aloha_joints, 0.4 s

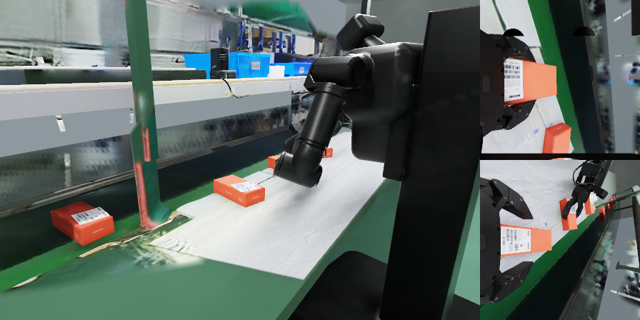R joints 18 -50 -21 -116 -15 28 75, 395 -294 101, 25 69 -68, 94 -35 -1, 108. L joints -4 30 -49 -131 58 39 68, 367 5 21, 73 -12 -67, -17 -99 0, 91. Camera -468 1031 433, 71 -64 -29, -67 -74 0
[-0.072, 0.517, -0.848, -2.279, 1.018, 0.676, 1.195, 0.84, 0.312, -0.871, -0.358, -2.028, -0.268, 0.486, 1.304, 1.00]

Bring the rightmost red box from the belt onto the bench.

[-0.073, 0.523, -0.846, -2.282, 1.021, 0.680, 1.187, 1.00, 0.312, -0.871, -0.358, -2.028, -0.268, 0.486, 1.304, 1.00]
